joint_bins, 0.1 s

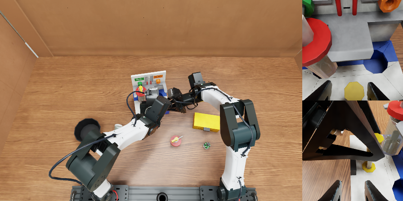R joints 14 123 82 -37 -65 -77, 377 -7 106, -12 90 -41, 99 13 0, 27. L joints -38 98 53 -1 -32 -28, 390 57 120, 79 5 -61, 6 -100 -1, 40. Camera -18 47 923, 46 1 -89, 1 -100 -1

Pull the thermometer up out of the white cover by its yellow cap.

128 128 128 128 128 128 69 128 128 128 128 128 128 107
